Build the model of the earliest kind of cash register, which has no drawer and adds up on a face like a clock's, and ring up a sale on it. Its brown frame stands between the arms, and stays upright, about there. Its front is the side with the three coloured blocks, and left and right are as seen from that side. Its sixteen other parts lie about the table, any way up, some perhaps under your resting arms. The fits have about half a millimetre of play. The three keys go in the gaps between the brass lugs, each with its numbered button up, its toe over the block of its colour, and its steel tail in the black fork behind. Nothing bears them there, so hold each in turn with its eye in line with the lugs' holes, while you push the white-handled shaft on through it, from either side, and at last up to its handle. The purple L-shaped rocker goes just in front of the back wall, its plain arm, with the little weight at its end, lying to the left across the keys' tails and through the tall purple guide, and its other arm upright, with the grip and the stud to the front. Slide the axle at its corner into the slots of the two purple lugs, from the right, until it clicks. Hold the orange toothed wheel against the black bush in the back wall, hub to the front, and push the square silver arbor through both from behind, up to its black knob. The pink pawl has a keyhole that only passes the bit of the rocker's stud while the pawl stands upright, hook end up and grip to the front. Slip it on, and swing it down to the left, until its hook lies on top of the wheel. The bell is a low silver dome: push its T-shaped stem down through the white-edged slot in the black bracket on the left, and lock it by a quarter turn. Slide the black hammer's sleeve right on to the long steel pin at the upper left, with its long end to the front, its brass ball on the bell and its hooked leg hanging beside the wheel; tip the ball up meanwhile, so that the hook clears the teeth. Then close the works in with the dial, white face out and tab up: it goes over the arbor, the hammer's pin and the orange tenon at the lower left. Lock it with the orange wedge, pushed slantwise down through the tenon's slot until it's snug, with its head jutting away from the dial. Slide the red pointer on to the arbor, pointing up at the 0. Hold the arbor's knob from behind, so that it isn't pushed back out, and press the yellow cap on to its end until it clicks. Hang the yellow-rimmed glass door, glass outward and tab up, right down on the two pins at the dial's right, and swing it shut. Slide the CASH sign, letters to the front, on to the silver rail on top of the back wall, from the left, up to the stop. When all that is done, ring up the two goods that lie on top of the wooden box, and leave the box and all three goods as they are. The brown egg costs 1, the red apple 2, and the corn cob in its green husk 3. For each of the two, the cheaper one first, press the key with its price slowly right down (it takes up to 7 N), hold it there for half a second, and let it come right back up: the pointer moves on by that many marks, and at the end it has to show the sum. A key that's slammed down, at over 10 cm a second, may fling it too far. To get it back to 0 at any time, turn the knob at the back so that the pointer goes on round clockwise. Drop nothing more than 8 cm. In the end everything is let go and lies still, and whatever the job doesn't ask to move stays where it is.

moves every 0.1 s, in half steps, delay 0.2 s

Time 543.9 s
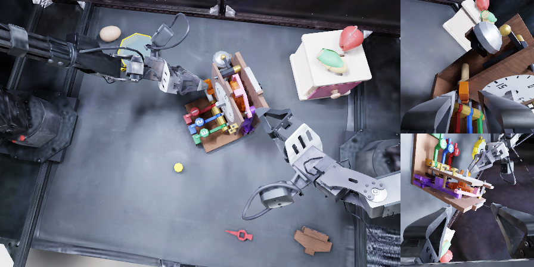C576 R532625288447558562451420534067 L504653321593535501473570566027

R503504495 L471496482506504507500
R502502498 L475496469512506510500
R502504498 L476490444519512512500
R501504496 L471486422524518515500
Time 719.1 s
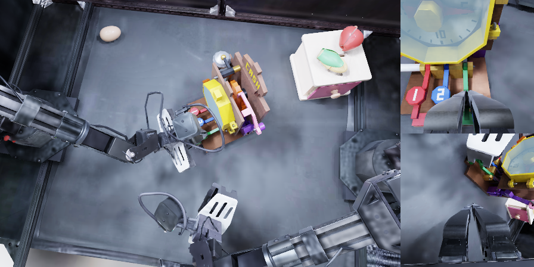C576 R508655257503573568541437566000 L504666291573562530463499593000

L480530502498498509500
L480530504500498508500
L480530504498498509500
L483524506498498509500
L484518503498498509500
L487514505498498509500
L489510506497498507500
L493502506
L496498509
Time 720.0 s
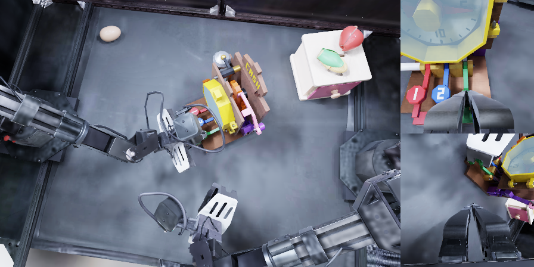C576 R508655257503573568541437566000 L504666291572563530463498593000

L498492509
L501486512
L502478510
L504470509
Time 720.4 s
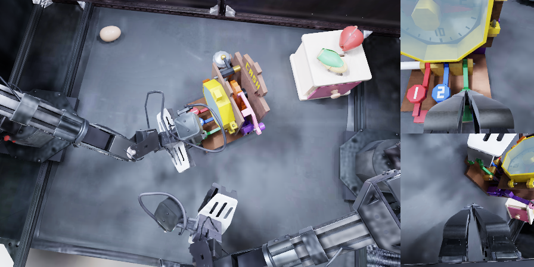C576 R508655257503573568541437566000 L503667291570565529463498593000

L491456506
L478448501
L456444495
L438444489
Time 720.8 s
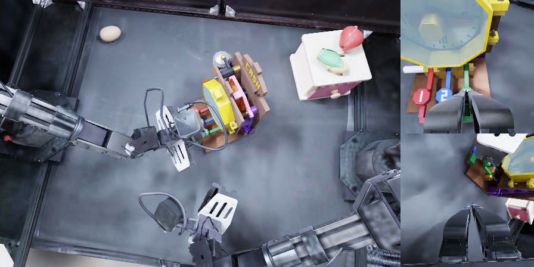C576 R508655257503573568541437566000 L503662292570565529463498593000

L433442484498502498500
L438440487495504497500
L463428490487510488500
L484416493481518480500
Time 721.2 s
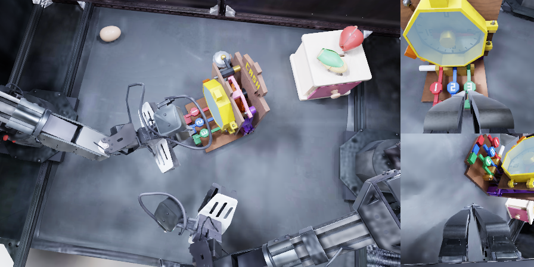C576 R508655257503573568541437566000 L495651289571564528463500593000

L499412486480524474500
L502414481483524471500
L497420466485526470540
L491420457485530470540
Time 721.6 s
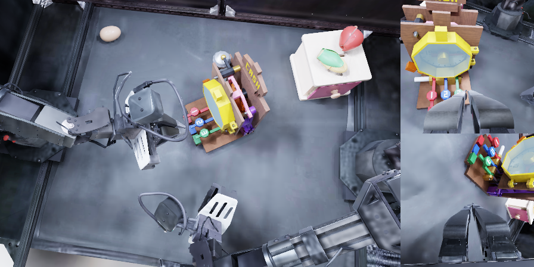C576 R508655257503573568541437566000 L493634286582556514475513596000

L482422453488532472540
L473424453488534474537
L467436454491532479524
L465446461492528483511
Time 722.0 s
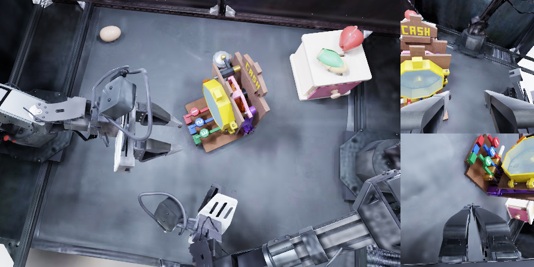C576 R508655257503573568541437566000 L492618277592539493497525597049

L463456471495524485500
L462460477497520486500
L455468473498524490500
L448478460497530495500
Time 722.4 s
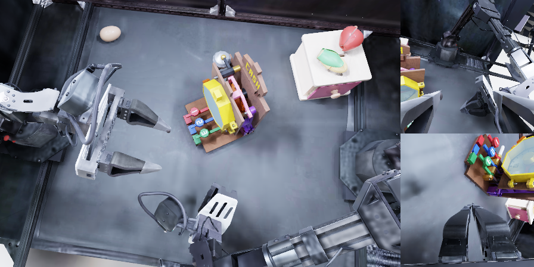C576 R508655257503573568541437566000 L486605270593526475517529594066

L460490468500524498500
L453498473504524501500
L443496472508526500500
L450500478508522500500
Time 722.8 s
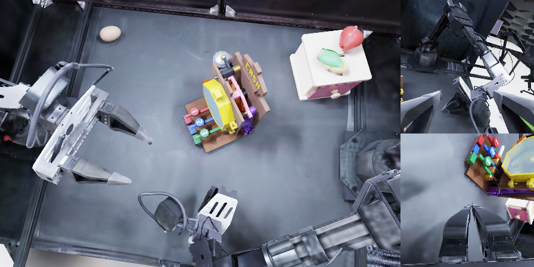C576 R508655257503573568541437566000 L478598263590518460533531589066

L447508481511522502500
L436514479509524504500
L425516477509526504500
L423526484512526508500
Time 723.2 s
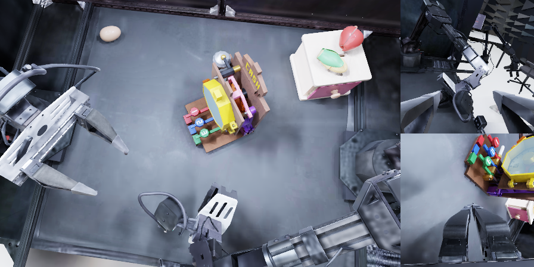C576 R508655257503573568541437566000 L468595258583518448547527584066

L422538490517524513500
L425546496517520515500
L451538498513512512500
L454544504515510513500
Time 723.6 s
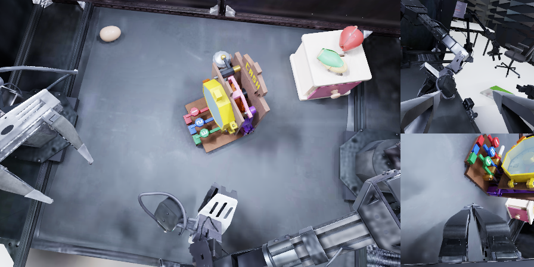C576 R508655257503573568541437566000 L453596255574524436560521577066

L453550510516508517500
L454552512516506517500
L464548512514504515500
L471540508511504512500
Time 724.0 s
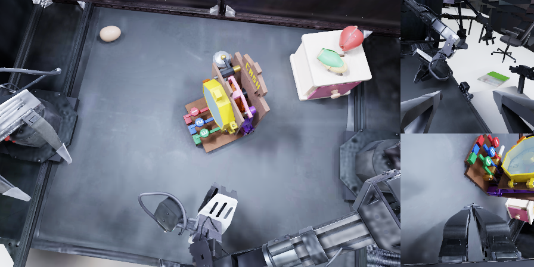C576 R508655257503573568541437566000 L443600256568533434564517575066

L477538507509502512500
L483536508507500513500
L487532507506500511500
L491530506506500511500
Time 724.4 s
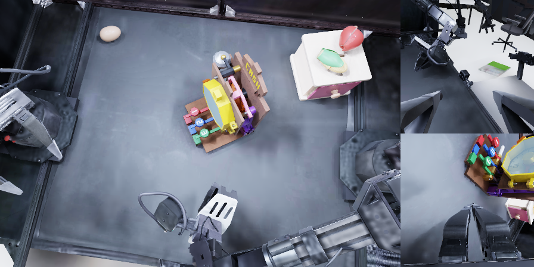C576 R508655257503573568541437566000 L437604258565539435565514574066

L493528506504498511500
L493530504504498511500
L491530504504500511500
L494526499504502509500
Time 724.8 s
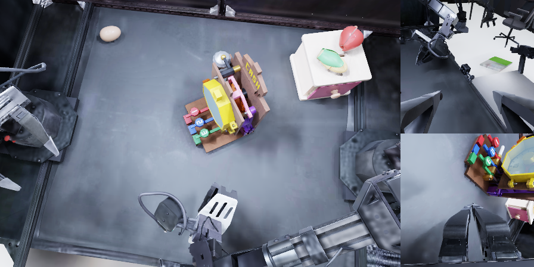C576 R508655257503573568541437566000 L435606260565543437565513575066

L500522500502500508500
L504520499500498508500
L503520497500498508500
L506518499500498508500
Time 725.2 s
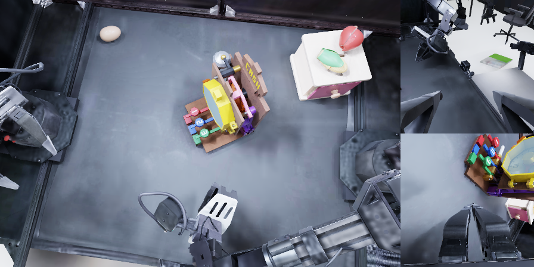C576 R508655257503573568541437566000 L433607260564545437565513575066

L505516497499500506500
L503514497499500506500
L504512499
L502506500
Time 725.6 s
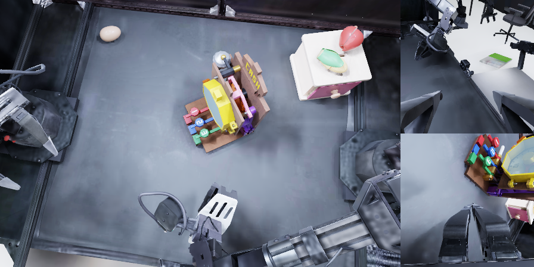C576 R508655257503573568541437566000 L433608260563545437565514575066

hold
hold
hold
hold
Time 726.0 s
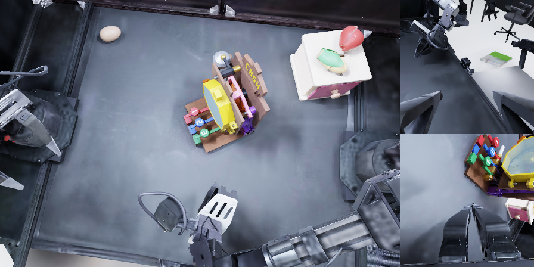C576 R508655257503573568541437566000 L434610260563547438564515575066

R513484505497498505540
R524472509494494510540
R547440518486490519540
R563418525481486525537
R569410528480484529524
R574414529480484529510
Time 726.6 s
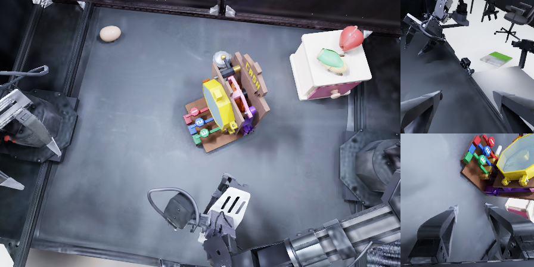C576 R513649259496577564542443571050 L434610260563547438564515575066

R574418529479482527500
R573422527479482525500
R574422529479482525500
R573424533479484525500
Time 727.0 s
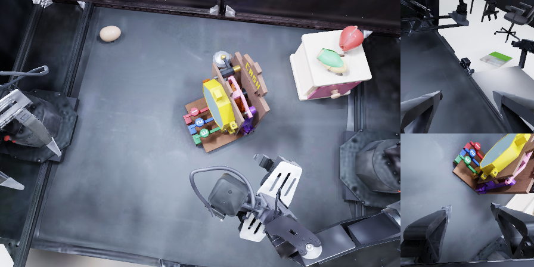C576 R525632263475581552543461582066 L434610260563547438564515575066

R560442530484488520500
R546460525487492515500
R523486513493496506500
R508504507
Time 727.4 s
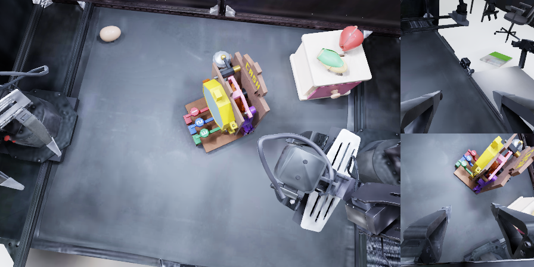C576 R537617267457582539539478589066 L434610260563547438564515575066

R499514504
R497514505
R499516504503500493500
R499514506
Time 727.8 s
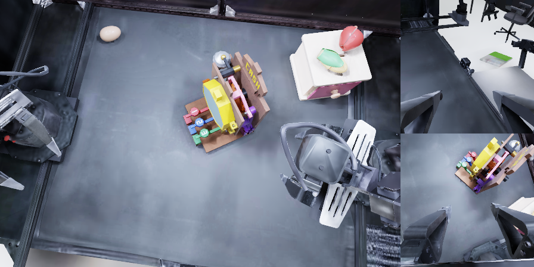C576 R539614268454581536538482591066 L434610260563547437564515575066

R497512503
R498508502
R498506500
hold
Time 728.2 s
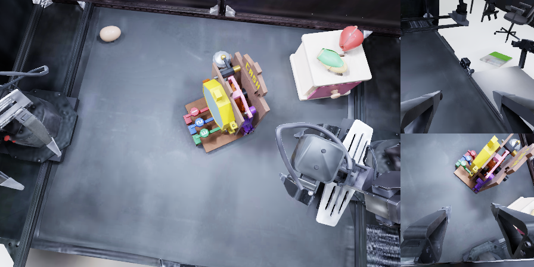C576 R539616268455582536538480590066 L434610260563547437564515575066

hold
hold
hold
hold
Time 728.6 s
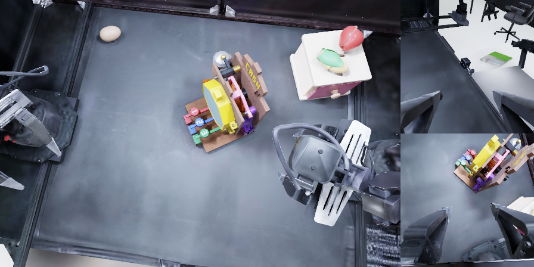C576 R539616268456582537538480590066 L434610260563547437564515575066

hold
hold
hold
hold
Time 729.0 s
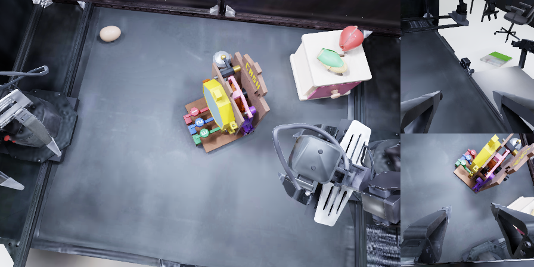C576 R539616268456582537538480590066 L434610260563547438564515575066

hold
hold
hold
hold
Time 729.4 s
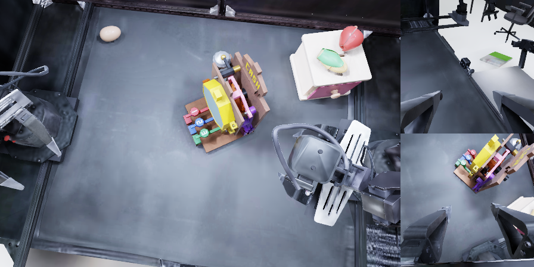C576 R539616268456582537538480590066 L434610260563547438564515575066

hold
hold
hold
hold
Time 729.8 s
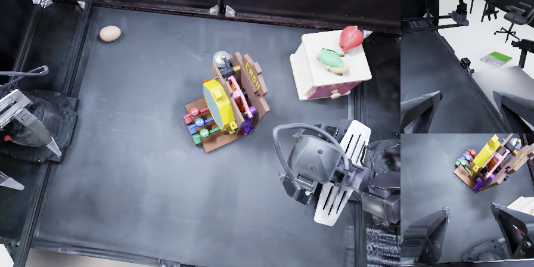C576 R539616268456582537538480590066 L434610260563547438564515575066

done
